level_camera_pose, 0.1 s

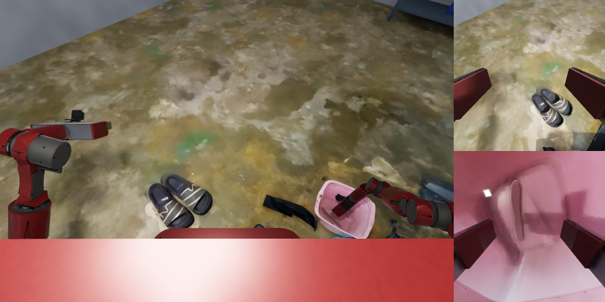R 561 1055 361, 0 100 0, 81 0 58, 82. L -441 545 468, -5 68 74, 100 3 4, 92. Base. Camera 1149, 0 83 56, 100 0 0
R640764340500600500581500558082 L390636367495568574600503504092 B500500500

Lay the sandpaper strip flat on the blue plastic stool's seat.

R640765341500600500581500558082
